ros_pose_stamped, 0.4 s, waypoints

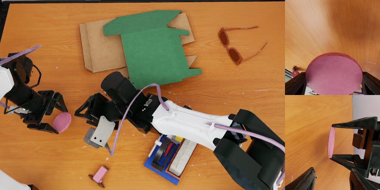R 245 172 114, 3 85 -53, 17 52 84, 44. L 248 256 68, -19 -43 -88, 96 -26 -9, 67. Camera -7 -6 850, 40 2 -92, 0 -100 -2
right_pose: {position: {x: 0.2450, y: 0.1720, z: 0.1140}, orientation: {x: -0.081, y: -0.871, z: -0.484, w: 0.029}}
right_gripper: {position: 0.0437}
left_pose: {position: {x: 0.2478, y: 0.2563, z: 0.0680}, orientation: {x: 0.763, y: 0.599, z: -0.216, w: 0.113}}
left_gripper: {position: 0.0672}

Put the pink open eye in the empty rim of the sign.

right_pose: {position: {x: 0.2403, y: 0.1806, z: 0.1225}, orientation: {x: -0.074, y: -0.862, z: -0.500, w: 0.038}}
right_gripper: {position: 0.0447}
left_pose: {position: {x: 0.2415, y: 0.2616, z: 0.0778}, orientation: {x: 0.681, y: 0.681, z: -0.245, w: 0.112}}
left_gripper: {position: 0.0625}
